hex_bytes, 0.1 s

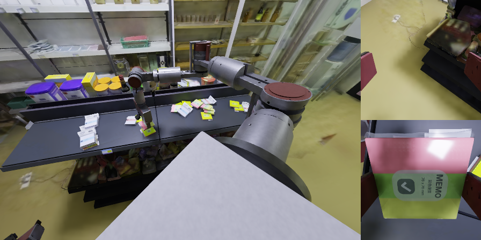R -212 612 525, -1 100 -1, -56 0 83, 76. L -707 793 -8, -58 66 48, 64 1 77, 84. Base. Head -49 49. Camera 700, 1 74 67, 100 -2 0

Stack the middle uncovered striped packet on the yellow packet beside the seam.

8008008008008008003E0800800800800800800000800800800800800
